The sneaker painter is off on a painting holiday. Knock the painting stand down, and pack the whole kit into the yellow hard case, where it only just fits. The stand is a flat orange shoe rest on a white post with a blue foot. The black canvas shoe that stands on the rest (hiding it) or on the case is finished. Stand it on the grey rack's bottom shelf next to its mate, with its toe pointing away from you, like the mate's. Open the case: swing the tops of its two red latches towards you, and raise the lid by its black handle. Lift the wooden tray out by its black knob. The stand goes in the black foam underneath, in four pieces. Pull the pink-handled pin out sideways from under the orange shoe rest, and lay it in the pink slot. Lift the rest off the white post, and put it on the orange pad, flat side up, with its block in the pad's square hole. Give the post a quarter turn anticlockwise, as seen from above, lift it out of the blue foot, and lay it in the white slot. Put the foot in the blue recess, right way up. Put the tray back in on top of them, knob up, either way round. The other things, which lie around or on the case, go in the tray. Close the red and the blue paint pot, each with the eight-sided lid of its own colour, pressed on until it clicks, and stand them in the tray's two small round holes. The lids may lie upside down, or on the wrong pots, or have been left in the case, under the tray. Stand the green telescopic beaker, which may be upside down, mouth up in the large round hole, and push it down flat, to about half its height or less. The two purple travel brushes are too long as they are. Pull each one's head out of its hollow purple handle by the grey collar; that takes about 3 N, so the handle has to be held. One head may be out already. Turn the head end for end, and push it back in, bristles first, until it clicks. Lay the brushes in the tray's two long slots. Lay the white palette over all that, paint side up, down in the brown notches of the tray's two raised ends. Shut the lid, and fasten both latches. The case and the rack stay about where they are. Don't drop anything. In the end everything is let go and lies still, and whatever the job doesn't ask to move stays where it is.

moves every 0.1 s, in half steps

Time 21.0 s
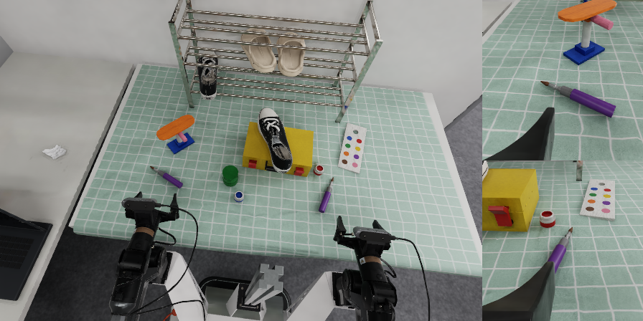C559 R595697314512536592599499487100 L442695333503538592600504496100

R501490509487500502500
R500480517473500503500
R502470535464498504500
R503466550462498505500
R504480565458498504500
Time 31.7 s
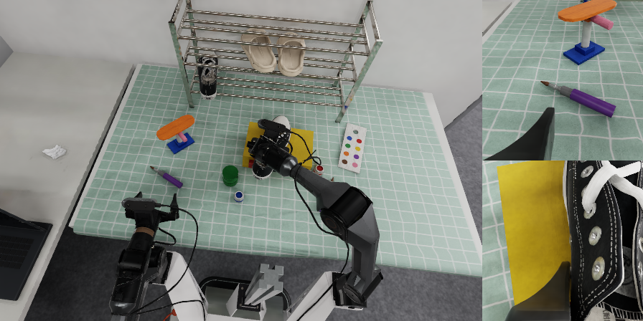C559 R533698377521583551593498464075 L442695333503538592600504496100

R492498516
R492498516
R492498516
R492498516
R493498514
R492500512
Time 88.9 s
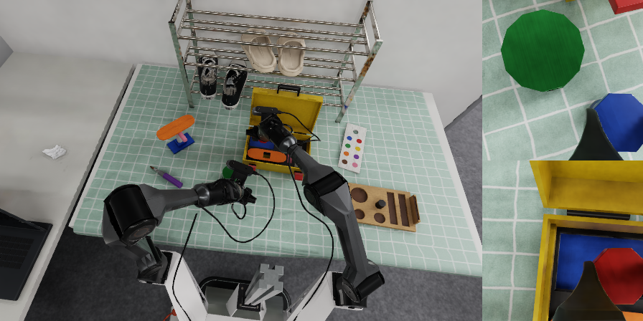C559 R530711402501589545600502494041 L506714344518591539590501457041

R538430482504490501490 L503506503
R560448470503484499490 L504514501
R567452467504480499490 L503518499
R570454470508476503490 L500516500
R571460468509474503490 L496512499
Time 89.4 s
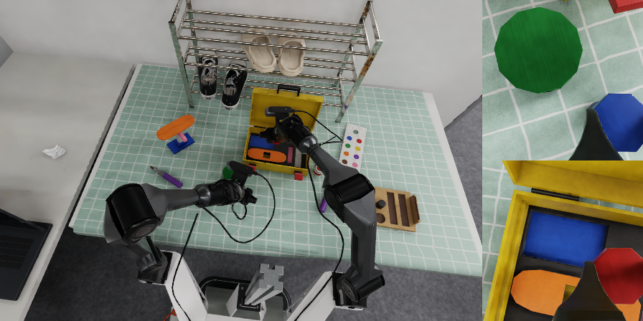C559 R542705395497590544600501506041 L507715345519590539591499458041

R571470468509474503490 L498510499
R572474466509474503490 L496508499
R572474466509472503490 L496508499
R572474466509472503490 L496508499
R572474466509474503490 L498506499
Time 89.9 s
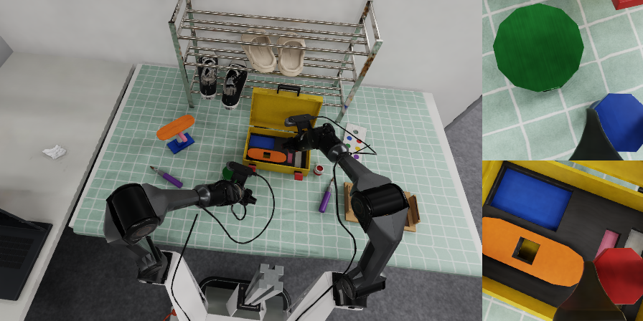C559 R556705386488589544597502523041 L506716344519590539591499458041

R572476466510474501490
R571476468510474501490
R570482466510472501490
R570486466508472501490
R570490466508474501490
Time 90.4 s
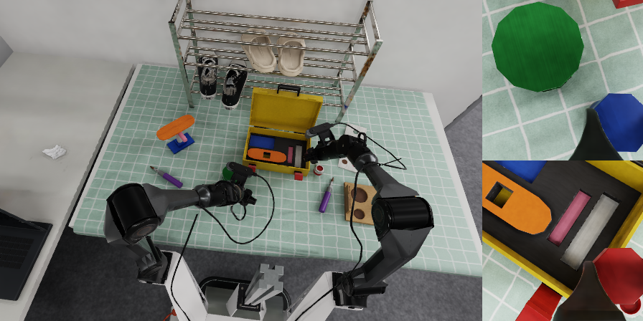C559 R573705377479588542591502542041 L506716344519590539591499457041

R562506469508476501490
R550518473506480502490
R537522479506482502490
R530516487506486502490
R524510494506490502490
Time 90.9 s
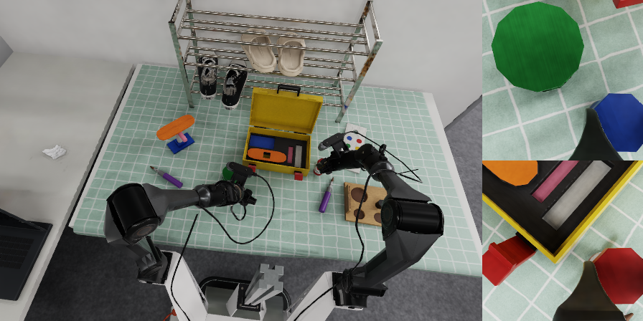C559 R582711371473587540585502553041 L506716344519590539591499457042

R520510499506494502490
R515510501504496501490
R512508502504496501490
R512506502
R512506502504498501490
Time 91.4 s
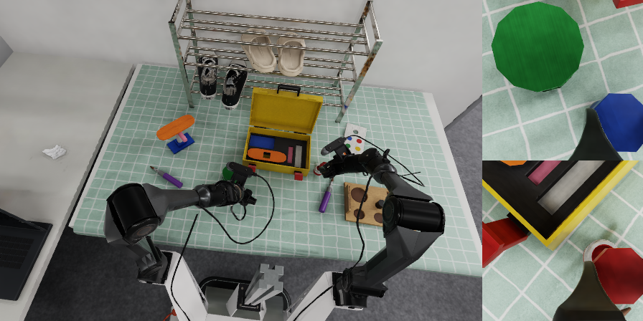C559 R584714369471587540583502556041 L506716344519590539591499457042

R512506502504498501490
R512506502
R509500503
R506496506
R504492508
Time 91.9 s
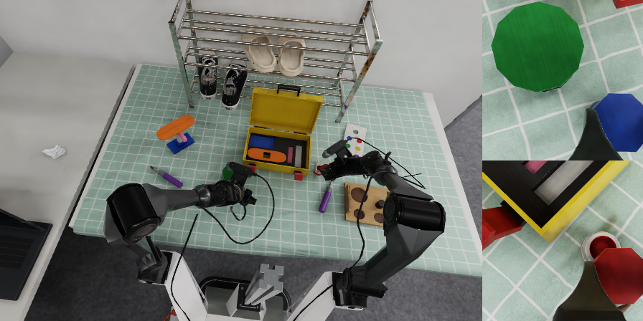C559 R586716369471587540582501557041 L506716344519590539591499457042

R504492508
R504492508
R504492508
R502492507
R500492506
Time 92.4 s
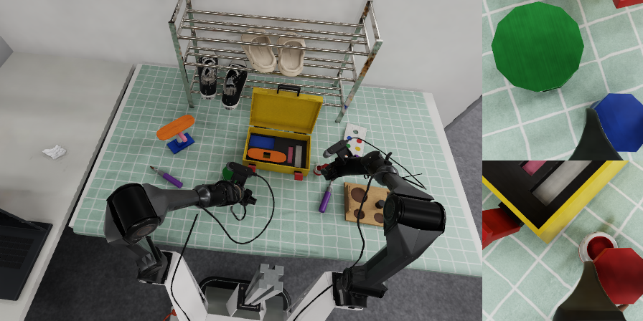C559 R586716369470587540582502557041 L506716344519590539591499457042

R501494504
R499494504
R499496502
hold
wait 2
R486498503506498502490 L499502497503500499490
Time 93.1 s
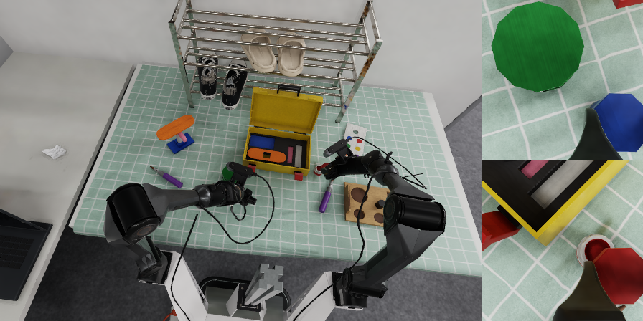C559 R586716370470586541582501557041 L506717344519590539591499458042

R475500506511496506490 L498504495
R468506506513496507490 L498504495508500496490
R471514504509498505490 L502500494508502494490
R475518504508498503490 L504498495508502494490
R485516501 L503496497506502496490
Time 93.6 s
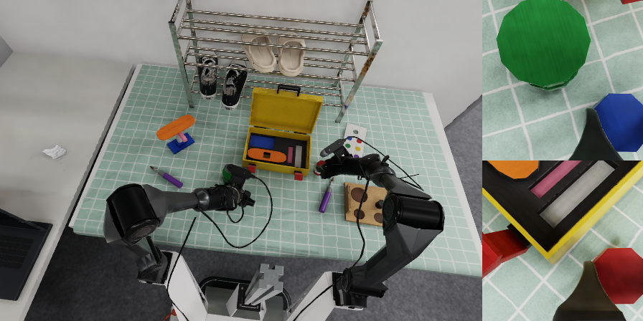C559 R582715372466581547582500558041 L505718344520588542591500458042

R491514497 L504496495508502496490
R494512494 L504498495510502495490
R494512492 L502498494511502493490
R495512490 L502498494512502491490
R497512490 L502500494512500491490
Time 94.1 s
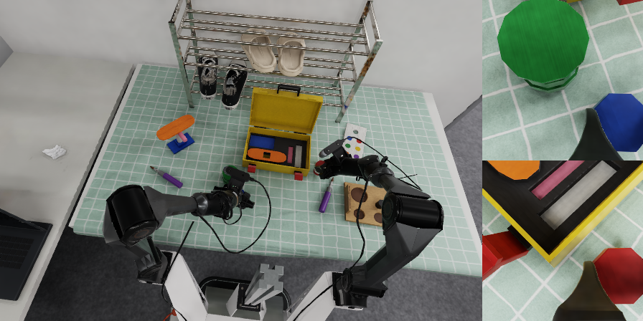C559 R581716372466581548581500558041 L505718344522585548591500458042

R496510492 L501496496513500492490
R497506497 L503494497510500495490
L504492499506502496490
L503496497503502499490
L501504498499502502490
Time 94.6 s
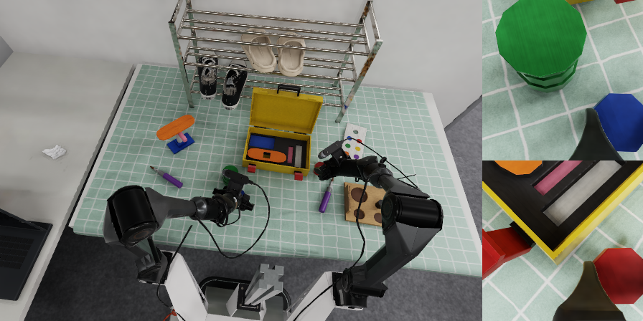C559 R581717371466581547581500558041 L506719343525582552591499458041

L499506497
L499510497499502504490
L499508497
L499506497
L499506497
L499506497
L499506497
L499506497
L499506497
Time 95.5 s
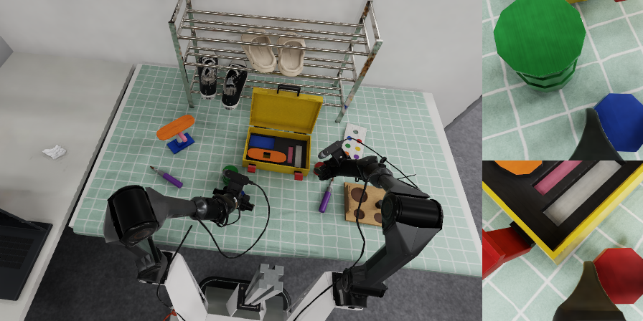C559 R581717371466581547581500558041 L506719343525582551590500457041

L499506497
L498506499
L498506499
L499504497
L499504497
L498504499
L498504499
L498504499
L499504497499498502515
L498504499499498502515
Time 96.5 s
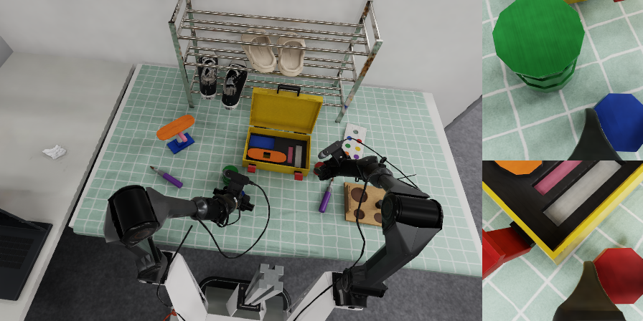C559 R581717371466581547581500558041 L506720343524583551590501457048

L498504499500498500514
L501492503
L501488503
L501490503
L501490503
